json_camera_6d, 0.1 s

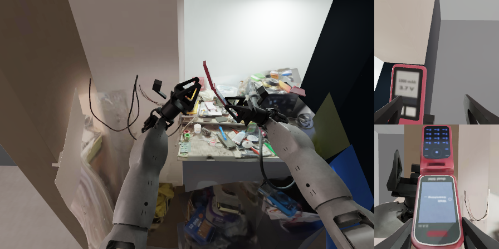R 148 -77 675, -93 -34 -17, 7 -60 80, 52. L 30 -130 588, 68 -65 -34, 6 50 -86, 69. Base. Camera 574, 0 -81 -58
{"right": {"position": [0.148, -0.077, 0.675], "rotation": [0.374, -0.728, -0.574, 0.066, -0.596, 0.800], "gripper": 0.052}, "left": {"position": [0.030, -0.130, 0.588], "rotation": [-0.731, -0.567, -0.380, 0.057, 0.504, -0.862], "gripper": 0.069}, "base": [0.000, 0.000, 0.000]}

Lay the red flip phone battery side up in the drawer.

{"right": {"position": [0.144, -0.081, 0.674], "rotation": [0.442, -0.700, -0.562, 0.075, -0.595, 0.800], "gripper": 0.041}, "left": {"position": [0.032, -0.143, 0.604], "rotation": [-0.750, -0.551, -0.365, 0.027, 0.526, -0.850], "gripper": 0.069}, "base": [0.000, 0.000, 0.000]}
